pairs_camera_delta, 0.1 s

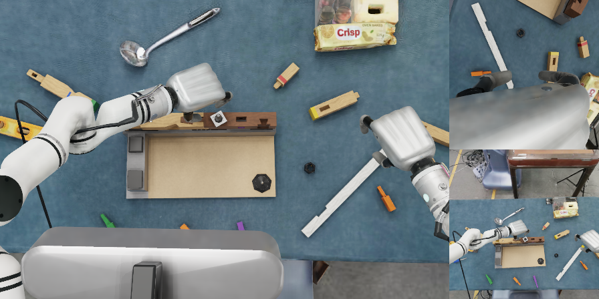R 289 -12 931, -21 12 97, -41 -91 3, 41, tips 3 95 122, -9 131 148, -17 78 93, -35 75 87, -51 83 81. L -36 -82 1004, 19 42 89, 85 -52 7, 37, tips -1 88 123, 19 121 151, 18 80 75, 34 84 73, 51 87 68. Camera 1136, 0 -15 -99

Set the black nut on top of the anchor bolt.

R: position x=-7 y=+2 z=+1 rotation rx=-0.9 ry=+0.7 rz=+4.3 grip=+5 thumb thumb_x=+0 thumb_y=+1 thumb_z=-1 index index_x=+0 index_y=-1 index_z=+0 middle middle_x=+0 middle_y=+0 middle_z=+0 | L: position x=-19 y=+1 z=-7 rotation rx=+1.1 ry=-0.1 rz=-1.0 grip=+6 thumb thumb_x=+0 thumb_y=+0 thumb_z=+0 index index_x=+0 index_y=-1 index_z=+0 little little_x=+0 little_y=+0 little_z=+0
